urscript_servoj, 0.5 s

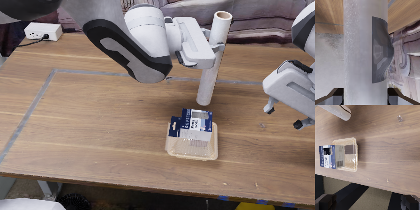R joints -15 -7 7 -148 34 126 14, 402 -244 207, -8 46 -88, -5 -89 -46, 76. L joints 11 29 -31 -113 -107 125 13, 611 -83 274, 29 -96 -5, 96 29 3, 45. Camera -114 9 717, 71 7 -70, 10 -99 1
servoj([-0.2608, -0.1298, 0.1166, -2.5798, 0.5940, 2.1914, 0.2524]) # right
rq_move(5) # right
servoj([0.1889, 0.5074, -0.5498, -1.9648, -1.8686, 2.1763, 0.2348]) # left
rq_move(106) # left

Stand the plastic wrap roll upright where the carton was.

rq_move(0) # right
servoj([0.2016, 0.5842, -0.5699, -1.9706, -1.8959, 2.0885, 0.3453]) # left
rq_move(131) # left
